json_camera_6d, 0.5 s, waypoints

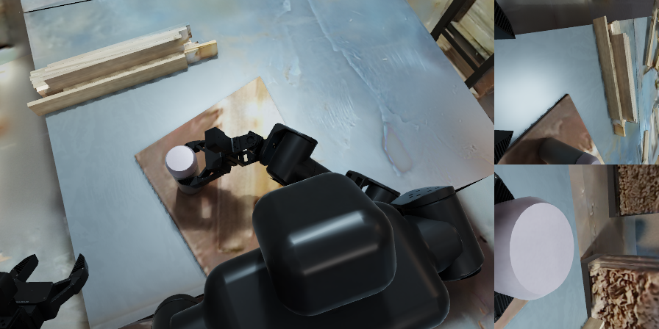R -183 12 952, -90 26 35, -13 -93 35, 71. L -396 190 756, 1 -54 84, 100 -2 -2, 94. Camera 1033, 0 -35 -94
{"right": {"position": [-0.183, 0.012, 0.952], "rotation": [-0.412, -0.273, -0.869, -0.132, -0.926, 0.354], "gripper": 0.071}, "left": {"position": [-0.396, 0.190, 0.756], "rotation": [-0.027, -0.839, -0.544, 1.000, -0.019, -0.021], "gripper": 0.094}}

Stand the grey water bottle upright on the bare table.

{"right": {"position": [-0.183, -0.003, 0.912], "rotation": [-0.408, -0.269, -0.872, -0.128, -0.929, 0.347], "gripper": 0.058}, "left": {"position": [-0.396, 0.190, 0.756], "rotation": [-0.027, -0.839, -0.544, 1.000, -0.019, -0.021], "gripper": 0.094}}
